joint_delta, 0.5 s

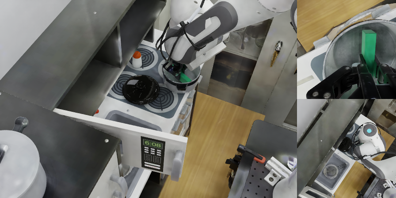R joints -19 13 -6 -134 1 147 -2, 467 -220 97, -1 0 -100, 44 90 0, 15. Camera 225 531 1034, 25 -53 -81, -90 -43 0

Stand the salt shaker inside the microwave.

R499504501495510514484513
